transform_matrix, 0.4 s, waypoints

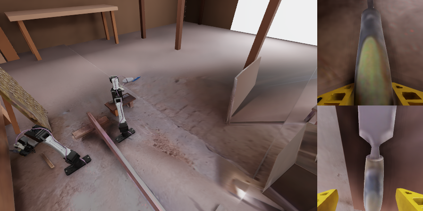R 411 -401 190, 18 7 -98, -98 -3 -18, 63. L 448 532 12, 57 51 -65, 66 -75 0, 33. Camera -929 185 1176, 57 -53 -63, -68 -73 0
right matrix: 0.038 -0.983 0.178 0.411 -0.997 -0.027 0.067 -0.401 -0.061 -0.180 -0.982 0.190; gripper: 0.063
left matrix: 0.484 0.664 0.569 0.448 0.431 -0.747 0.506 0.532 0.762 0.000 -0.648 0.012; gripper: 0.033

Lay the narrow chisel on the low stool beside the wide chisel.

right matrix: 0.038 -0.983 0.179 0.411 -0.997 -0.026 0.068 -0.401 -0.062 -0.181 -0.982 0.190; gripper: 0.065
left matrix: 0.501 0.651 0.570 0.402 0.429 -0.759 0.489 0.502 0.751 0.000 -0.660 0.057; gripper: 0.000
